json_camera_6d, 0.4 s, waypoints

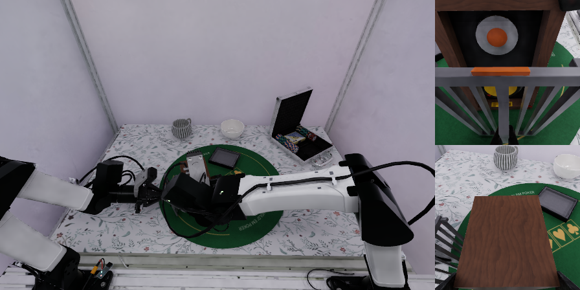R -60 116 614, -21 -16 96, 97 -18 18, 86. L -176 170 687, 92 13 36, 21 62 -75, 6. Camera 655, 0 -76 -65
{"right": {"position": [-0.060, 0.116, 0.614], "rotation": [-0.143, -0.971, -0.193, 0.967, -0.178, 0.180], "gripper": 0.086}, "left": {"position": [-0.176, 0.170, 0.687], "rotation": [0.324, -0.771, -0.548, 0.211, 0.624, -0.753], "gripper": 0.006}}

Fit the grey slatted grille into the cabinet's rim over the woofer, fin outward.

{"right": {"position": [-0.060, 0.116, 0.614], "rotation": [-0.143, -0.971, -0.193, 0.967, -0.178, 0.180], "gripper": 0.072}, "left": {"position": [-0.169, 0.162, 0.682], "rotation": [0.294, -0.744, -0.600, 0.159, 0.657, -0.737], "gripper": 0.000}}
